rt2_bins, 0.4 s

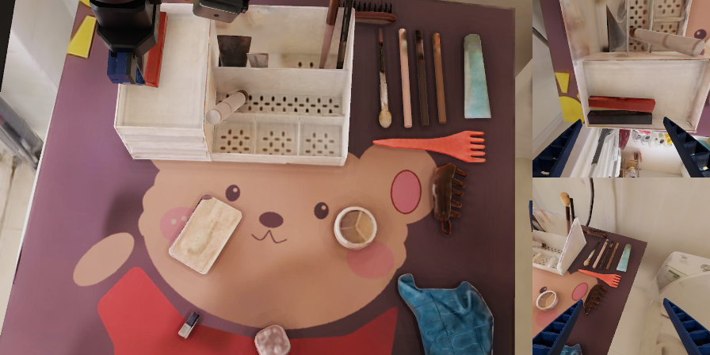R 339 -320 170, 78 20 -59, 27 -96 4, 101. L 534 135 142, 9 0 -100, -100 3 -9, 100. Camera 159 -6 802, 30 0 -95, 0 -100 0

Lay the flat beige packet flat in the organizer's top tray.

0 128 128 128 128 128 128 0 121 128 131 129 135 129 0
